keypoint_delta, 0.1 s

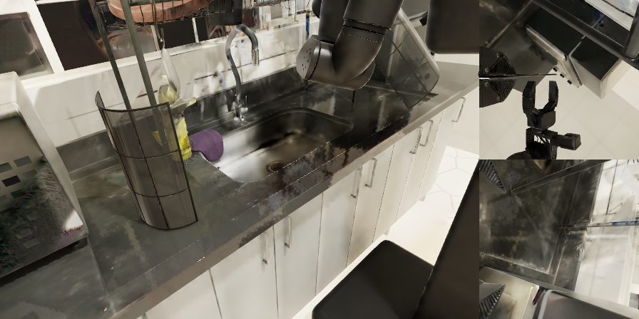R 669 184 1174, -68 60 42, 51 -1 86, 103. L 486 91 994, 67 31 67, 69 -61 -40, 4. Camera 462, -5 53 85, 99 10 0

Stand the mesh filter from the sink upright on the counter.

L513489512504512488509502489
